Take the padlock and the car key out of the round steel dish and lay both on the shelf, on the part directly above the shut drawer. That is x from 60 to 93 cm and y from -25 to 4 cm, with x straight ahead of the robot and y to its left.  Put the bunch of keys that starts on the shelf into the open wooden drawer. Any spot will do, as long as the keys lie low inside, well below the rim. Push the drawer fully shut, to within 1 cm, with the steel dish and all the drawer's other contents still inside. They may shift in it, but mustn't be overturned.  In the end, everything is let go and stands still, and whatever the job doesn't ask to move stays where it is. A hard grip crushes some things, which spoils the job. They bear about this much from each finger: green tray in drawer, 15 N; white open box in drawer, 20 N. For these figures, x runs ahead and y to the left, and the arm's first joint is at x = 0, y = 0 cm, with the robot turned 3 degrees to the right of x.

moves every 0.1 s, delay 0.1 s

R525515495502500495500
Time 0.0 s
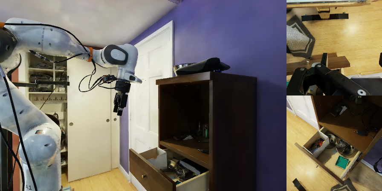C501 R464529425480598497460495592086e378468365

R551530489505500491500
R576545482507500487492
R590554476508500486492
R594557474507500485488
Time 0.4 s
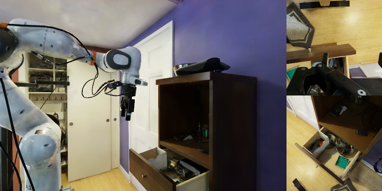C501 R482539423492600505461493592077e382467366

R594557475507500485494
R590554477506499485488
R586551478505499485493
R584549479505499485489
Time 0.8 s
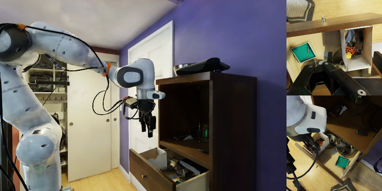C501 R509555417508599513460491591064e394464370

R583548480506499486494
R582549483506499487487
R581551484507499487492
R574553491505499489485
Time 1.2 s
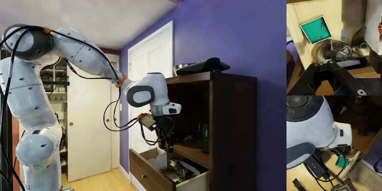C501 R531570411523595520459491591051e410462376

R567556497504499491492
R549555506501499495494
R534553513
R518537514498499500500
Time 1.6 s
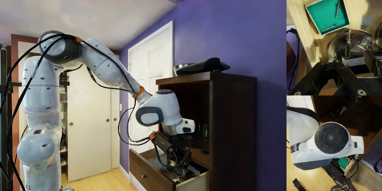C501 R544584410528593523459490590043e426464383

R508520513
R505504508
R505495504
R505493502
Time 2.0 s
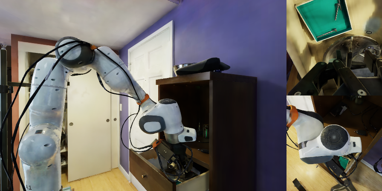C501 R545593413526594522457491590043e433467388

R505494501
R504494501
R504495501
R504495501
R503495501
R502496501
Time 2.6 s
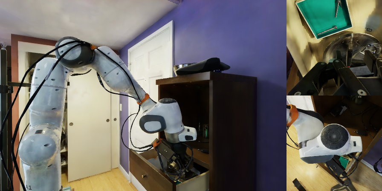C501 R546592413527594522457492590043e433467388

R501498501
hold
hold
hold
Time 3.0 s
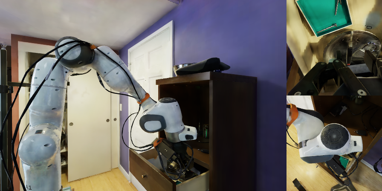C501 R546591413528593522458491590043e433467388

hold
R505517505499500501479
R511534510499501502479
R511536509499500501482
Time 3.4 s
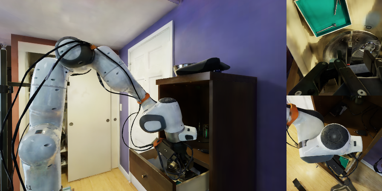C501 R546592414528593523459490591035e434467388

R512534506498499501492
R511524501
R509513499
R508506498
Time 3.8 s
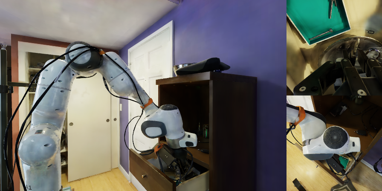C501 R547599416527594522460490591022e439470392

R506504498
R505504497
R504505497
R504505497
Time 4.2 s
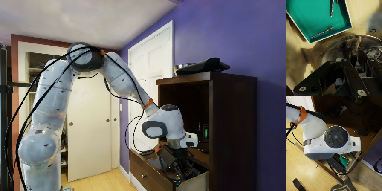C501 R548599416527594522459491591022e440470392

R503505499
R502503500
R501502501
R500500501500500500478
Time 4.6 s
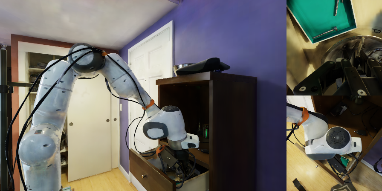C501 R549601415527594521458491591022e441471392

R499499500500500500478
R499499500501500500481
R499499500500500500489
R499499500500500500489
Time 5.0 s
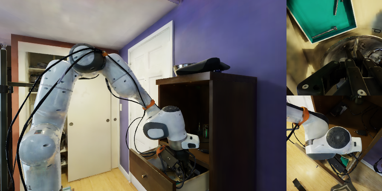C501 R549601416527594522458491591011e441471392

R499499500500500500489
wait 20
R484481491
R470461482
R461443480498499497490
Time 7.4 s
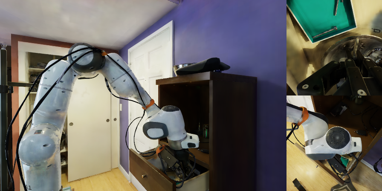C501 R548598414527594521458492590011e436469390

R455432482497499495490
R452424493494497490490
R450420501491496486490
R458422508489496483490
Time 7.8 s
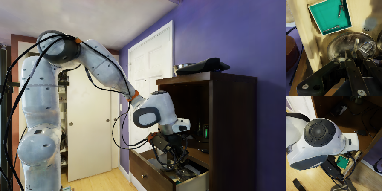C501 R539577410536592515455503589011e417463380

R466426511488496482490
R494448521488497483490
R519468530487497484490
R547502537490498489490
